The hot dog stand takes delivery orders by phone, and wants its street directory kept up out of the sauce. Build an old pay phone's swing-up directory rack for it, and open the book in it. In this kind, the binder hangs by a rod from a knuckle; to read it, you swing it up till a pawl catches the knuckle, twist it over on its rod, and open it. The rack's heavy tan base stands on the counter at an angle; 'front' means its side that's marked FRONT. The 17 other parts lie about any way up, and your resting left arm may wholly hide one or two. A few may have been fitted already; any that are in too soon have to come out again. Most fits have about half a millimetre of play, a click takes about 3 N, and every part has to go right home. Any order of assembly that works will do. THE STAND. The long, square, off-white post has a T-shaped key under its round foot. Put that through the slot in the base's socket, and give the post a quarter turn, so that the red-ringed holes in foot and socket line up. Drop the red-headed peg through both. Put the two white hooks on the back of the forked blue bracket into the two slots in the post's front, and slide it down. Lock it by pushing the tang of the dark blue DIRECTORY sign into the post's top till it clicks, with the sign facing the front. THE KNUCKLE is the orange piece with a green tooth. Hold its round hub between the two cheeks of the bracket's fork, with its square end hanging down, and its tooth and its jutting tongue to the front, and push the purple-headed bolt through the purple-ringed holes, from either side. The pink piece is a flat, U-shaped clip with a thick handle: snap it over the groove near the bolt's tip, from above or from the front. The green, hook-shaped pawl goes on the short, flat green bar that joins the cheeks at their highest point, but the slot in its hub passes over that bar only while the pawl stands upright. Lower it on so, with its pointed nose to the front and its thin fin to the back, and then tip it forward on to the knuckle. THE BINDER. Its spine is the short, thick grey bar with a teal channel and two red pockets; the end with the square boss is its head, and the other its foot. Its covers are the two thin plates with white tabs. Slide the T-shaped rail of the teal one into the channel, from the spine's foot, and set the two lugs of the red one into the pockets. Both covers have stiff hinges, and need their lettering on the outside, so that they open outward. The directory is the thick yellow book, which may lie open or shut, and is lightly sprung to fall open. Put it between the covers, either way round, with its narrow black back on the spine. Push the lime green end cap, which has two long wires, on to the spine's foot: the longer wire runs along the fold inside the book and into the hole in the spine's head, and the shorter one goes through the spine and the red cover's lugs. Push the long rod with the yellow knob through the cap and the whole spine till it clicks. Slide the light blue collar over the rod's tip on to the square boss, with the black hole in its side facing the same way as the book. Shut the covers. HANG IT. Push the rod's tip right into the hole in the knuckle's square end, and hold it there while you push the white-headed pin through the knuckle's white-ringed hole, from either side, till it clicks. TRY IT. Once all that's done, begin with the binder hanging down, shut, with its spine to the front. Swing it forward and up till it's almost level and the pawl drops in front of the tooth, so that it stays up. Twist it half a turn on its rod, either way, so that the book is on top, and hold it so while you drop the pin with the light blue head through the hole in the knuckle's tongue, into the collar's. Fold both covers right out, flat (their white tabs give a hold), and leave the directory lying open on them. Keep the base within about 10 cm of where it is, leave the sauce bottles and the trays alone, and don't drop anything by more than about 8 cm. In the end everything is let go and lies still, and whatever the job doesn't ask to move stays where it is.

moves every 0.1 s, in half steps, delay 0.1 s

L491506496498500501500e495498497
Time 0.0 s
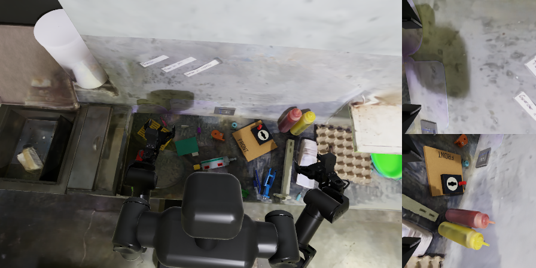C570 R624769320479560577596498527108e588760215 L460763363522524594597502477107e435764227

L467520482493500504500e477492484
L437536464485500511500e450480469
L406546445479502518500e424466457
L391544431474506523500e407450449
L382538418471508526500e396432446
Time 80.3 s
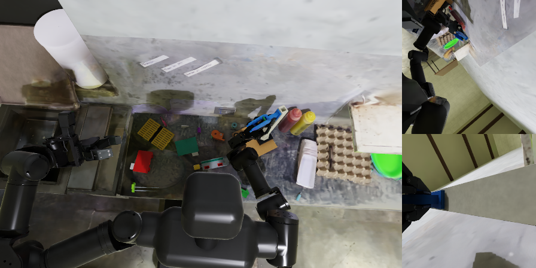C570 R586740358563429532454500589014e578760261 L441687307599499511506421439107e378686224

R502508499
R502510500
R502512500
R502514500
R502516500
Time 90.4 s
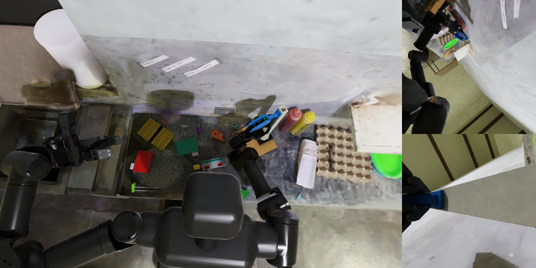C570 R586740358562429532454500589014e578760261 L441687307599499511506421439107e378686224

R504500501
R504500501
R504500501
R504500501
R504500501
R504500501
R504500501
R504500501
R504500501
R504500501
R504500501
R504500501
R504502501
R504504501
R504504501
R504506501
R502506500
R502508500496500501490
R502510500
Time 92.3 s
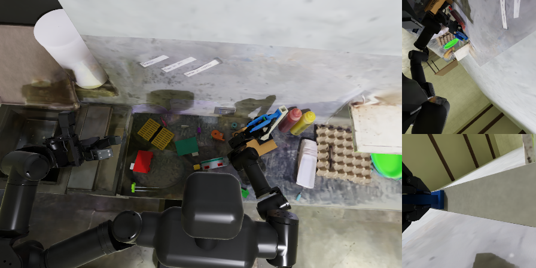C570 R586740358562428532454500589014e578760262 L441687307599499511506421439107e378686224

R502512500
R504510501
R502510500
R502510500
R502510500
R502510500
R502510500
R502510500
R502508500
R502508500
R502510500
R502510500
R502508500
R502508500
R502510500
R502510500
R502508500 L500502502e500502498
R502508500 L495504503502498499500e501506496
R502510500 L490506506502494499500e502512492
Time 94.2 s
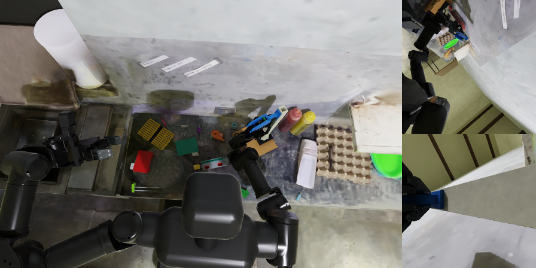C570 R586740358562428532454500589014e578760261 L441687307599499511506421439107e378686224

R502510500 L486510509502490499500e503518488
R502508500 L480514514502488499500e503522488
R502510500 L475518517500486498500e503528486
R502510500 L473520520501484496500e503536486
R502508500 L470524522503482495500e506544485
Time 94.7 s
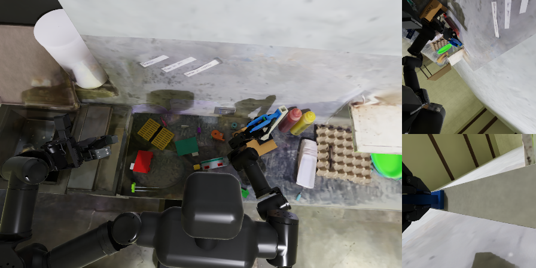C570 R586740358562428532454500589014e578760261 L436691310598498520511422439107e378692221

R502508500 L467528525503480495500e508550483
R502510500 L469532527502480492500e509556488
R502510500 L472536530500480490500e511562490
R502508500 L476542533501480488500e514568495
R502508500 L481544537501482488500e516574502
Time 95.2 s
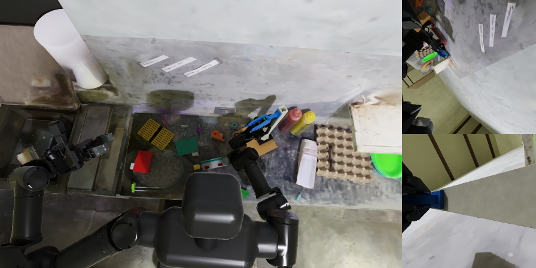C570 R586740358562428532454500589014e578760261 L429700317592492537517421441107e381705219

R502510500 L493546539499484485500e518580511
R502510500 L504548544500486484500e522582520
R502508500 L517550549500490484500e526584529
R502508500 L532546555498494483500e527584541
R502510500 L550540559498498483500e531582551
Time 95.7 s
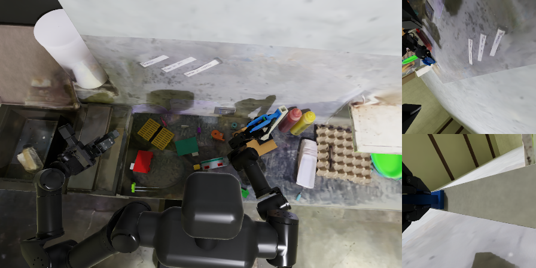C570 R586740358562428532454500589014e578760261 L429713329585483549515418445107e386724223

R502510500 L565536563500500484500e535578560
R502510500 L585530566499504485500e539574569
R502508500 L604520564499510487500e542568580
R502508500 L619506562500514490500e544558589
R502510500 L632496557504516493500e547548596
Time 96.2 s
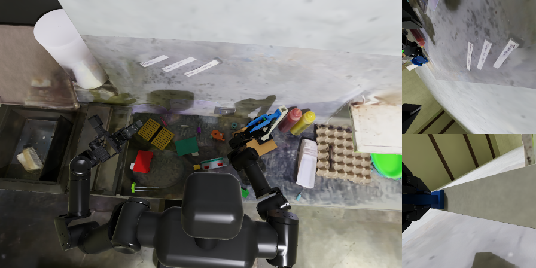C570 R586740358562428532454500589014e578760261 L449722345584474547504416447107e395742239

R502510500 L646486550505518497500e548538600
R502508500 L657478540504522499500e549526604
R502508500 L662468527507524504500e550514607
R502510500 L665464515510524509500e550504607
R502510500 L664460504512524511500e551492605
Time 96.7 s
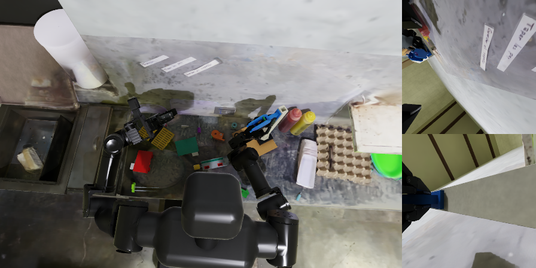C570 R586740358562428532454500589014e578760261 L486719355591474532496417444107e407750264

R502508500 L660462491513524515500e550482600
R502508500 L653466481514524518500e547474596
R502510500 L642470473516522520500e546466589
R502510500 L631476468518520521500e544460583
R502508500 L620480463520518521500e539456575
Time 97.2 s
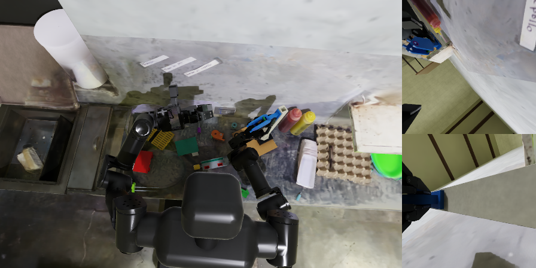C570 R586740358562428532454500589014e578760261 L524712352598486511497423436107e419745287

R502508500 L607490464519516523500e537454567
R502510500 L593496465519514523500e535454560
R502510500 L580500468517510523500e531454551
R502508500 L567504471518508521500e527456543
R502508500 L556506474516508518500e522460536
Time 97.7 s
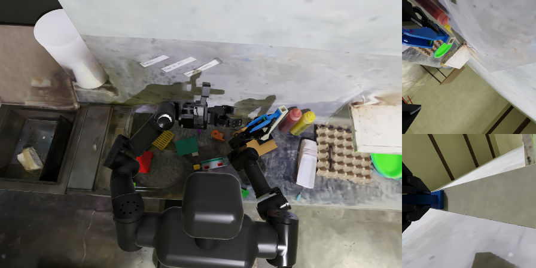C570 R586740358562428532454500589014e578760261 L548711343600506499503434425107e428734302

R502510500 L544508480513506515500e520466529
R502510500 L532506485511504513500e515472522
R502508500 L523506489508502508500e511480515
R502508500 L514504495505502505500e506488510
R502510500 L507502498e503494505
